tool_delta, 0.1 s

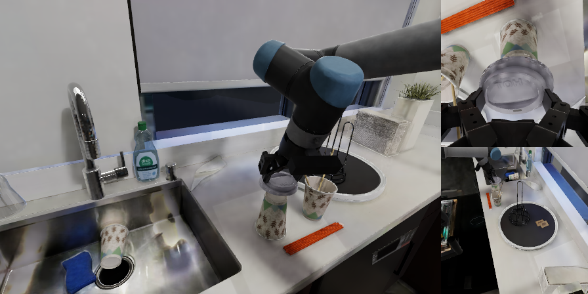R 165 289 465, -5 91 42, -99 0 -12, 70. Camera 457, 1 41 91, 100 -3 0

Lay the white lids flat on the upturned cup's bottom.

R505501508500500500460
